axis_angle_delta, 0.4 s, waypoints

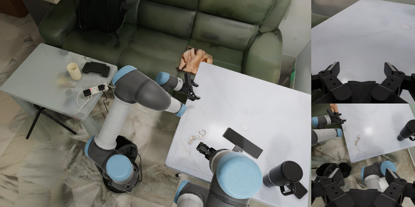R 44 -117 945, 37 0 -93, -27 -96 -11, 85. L 624 7 357, 30 -76 -57, -93 -38 1, 85. Camera -197 -6 1645, 45 16 -88, 34 -94 0

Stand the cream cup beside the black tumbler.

right position: -0.1 0.0 0.0; rotation: -0.22 0.96 -0.17 0.3
left position: 0.5 17.6 0.4; rotation: 0.07 0.00 1.00 22.7; gripper: 8.5
